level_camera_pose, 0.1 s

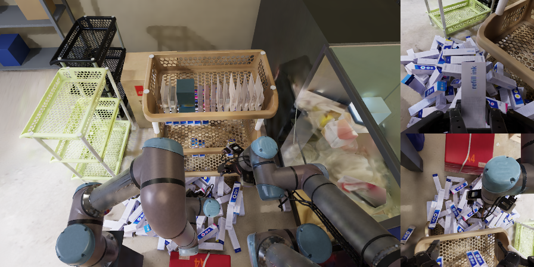R 128 910 399, -25 96 12, -97 -25 -1, 88. L -67 1217 382, -36 86 37, 65 -6 76, 38. Camera 1028, 0 83 56, 100 1 0
R532727350475596512403475499088 L483804346464586537565494576038

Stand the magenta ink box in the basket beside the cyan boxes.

L485775336485578561587482545000
